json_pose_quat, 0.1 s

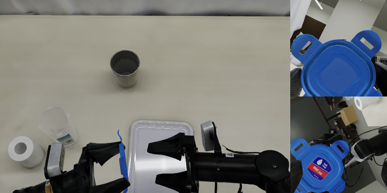R 141 -43 307, 6 97 -23, -46 -17 -87, 98. L 131 36 342, 36 -89 28, -84 -18 52, 87. Camera 16 -19 994, 37 1 -93, 3 -100 0
{"right": {"position": [0.141, -0.043, 0.307], "rotation": [0.609, -0.756, 0.206, 0.124], "gripper": 0.098}, "left": {"position": [0.131, 0.036, 0.342], "rotation": [0.616, 0.572, -0.182, 0.511], "gripper": 0.087}}

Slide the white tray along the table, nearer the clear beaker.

{"right": {"position": [0.136, -0.026, 0.335], "rotation": [0.640, -0.723, 0.204, 0.162], "gripper": 0.099}, "left": {"rotation": [0.615, 0.572, -0.181, 0.511], "gripper": 0.060}}
